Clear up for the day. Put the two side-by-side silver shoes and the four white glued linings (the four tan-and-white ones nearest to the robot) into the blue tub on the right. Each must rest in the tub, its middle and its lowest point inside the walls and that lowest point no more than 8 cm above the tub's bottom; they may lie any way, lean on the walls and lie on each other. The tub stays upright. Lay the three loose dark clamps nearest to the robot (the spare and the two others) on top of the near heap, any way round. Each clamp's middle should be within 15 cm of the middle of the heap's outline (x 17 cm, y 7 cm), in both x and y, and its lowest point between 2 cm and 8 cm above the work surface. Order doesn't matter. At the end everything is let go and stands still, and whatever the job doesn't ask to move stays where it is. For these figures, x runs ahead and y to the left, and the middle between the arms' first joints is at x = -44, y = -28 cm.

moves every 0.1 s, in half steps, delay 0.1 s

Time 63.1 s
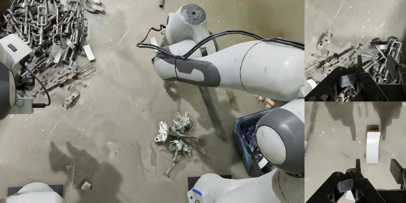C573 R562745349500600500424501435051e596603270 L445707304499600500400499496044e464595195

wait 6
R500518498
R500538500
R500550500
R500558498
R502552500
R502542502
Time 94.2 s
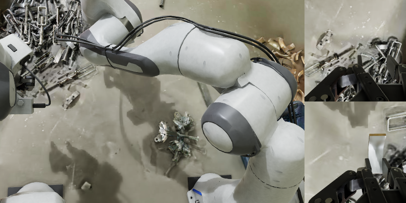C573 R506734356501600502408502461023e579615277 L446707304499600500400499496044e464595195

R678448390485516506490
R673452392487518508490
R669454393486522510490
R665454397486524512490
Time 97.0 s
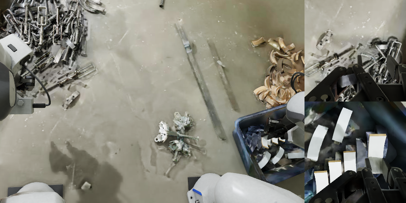C573 R655737279480595478406488532023e618591223 L446707304499600500400499496044e464595195

R522532517
R521514519
R521502521
R521498523
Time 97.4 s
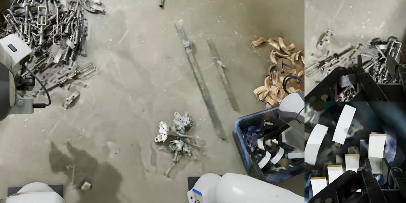C573 R656741278480595476406488531023e620591230 L446707304499600500400499496044e464595195

R521496523
R519496523
R517498519
R513500510
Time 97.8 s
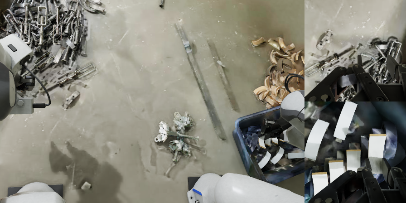C573 R657741281480595478406487530023e621591231 L446707304499600500400499496044e464595195

R506502503
hold
hold
R496498497
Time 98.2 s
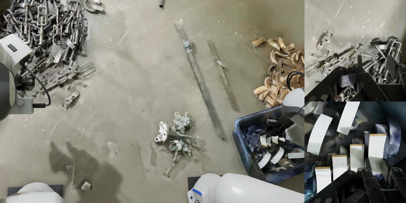C573 R659741281480595477405487530023e621591234 L446707304499600500400499496044e464595195

R496496499
R496496499
R496496499
R496496499
R496496499
R496496499
R496496499500502500514
R498494500500502500513
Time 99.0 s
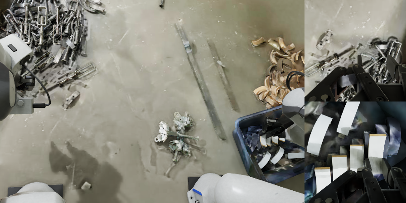C573 R658741281479595477405487530023e621591233 L446707304499600500400499496044e464595195

R500468500500500500513
R502444502500500500507
R514396514
R529356524
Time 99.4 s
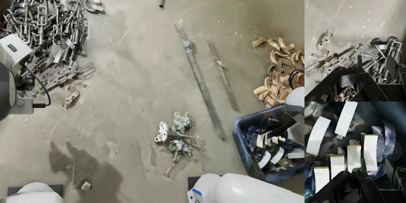C573 R657735282477595477406484530035e620591228 L446707304499600500400499496044e464595195

R540354528501502494500
R545368527499502492500
R536420513497502492500
R526464502493502491500
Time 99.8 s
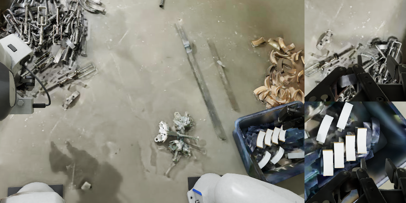C573 R661714288476595481406482529035e616591218 L446707304499600500400499496044e464595195

R519496493491502491500
R516508490491500491500
R518508490491500491500
R518508490491500491500
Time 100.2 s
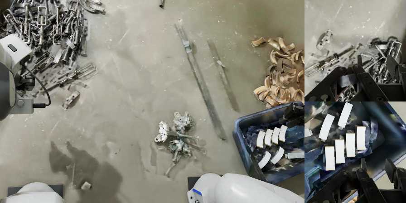C573 R662713288477595480406483529035e615592216 L446707304499600500400499496044e464595195

R515508492493502493500
R511508495495502495500
R508504499
R506502501
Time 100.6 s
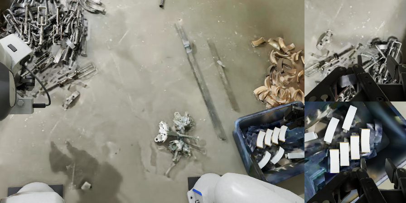C573 R663714286479595477406486530035e615591217 L446707304499600500400499496044e464595195

R505500505
R503498505
R503500505
hold
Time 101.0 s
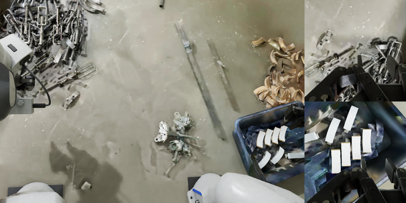C573 R663714287479595477406487531035e615591218 L446707304499600500400499496044e464595195

hold
hold
hold
hold
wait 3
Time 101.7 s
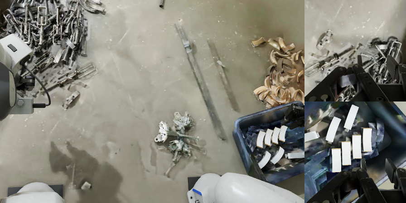C573 R664714287480595477406487531035e616591218 L446707304499600500400499496044e464595195

hold
hold
hold
hold
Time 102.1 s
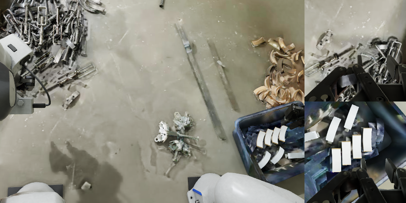C573 R664714287480595477406487531035e616591218 L446707304499600500400499496044e464595195

hold
hold
hold
hold
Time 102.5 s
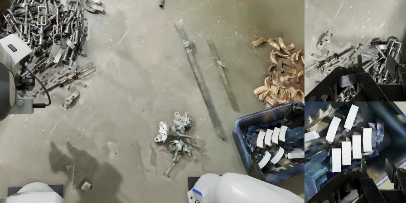C573 R664714287480595477406487531035e616591218 L446707304499600500400499496044e464595195

done
